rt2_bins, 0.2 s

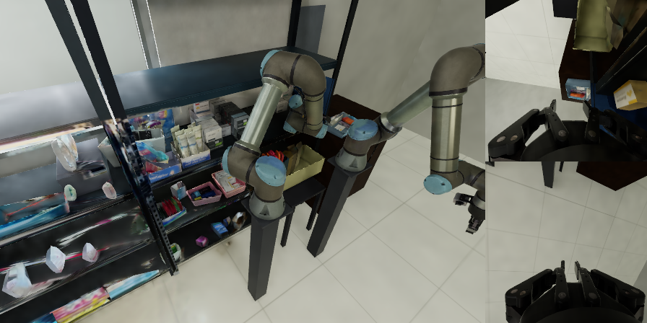R -523 -416 -46, -15 -26 -95, 21 -95 22, 24. L 304 -396 84, -8 -83 -55, 99 1 -15, 62. Camera -482 711 785, 65 -42 -64, -54 -84 1

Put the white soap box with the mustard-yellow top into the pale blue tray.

0 128 128 128 128 128 128 185 200 152 122 138 111 144 75
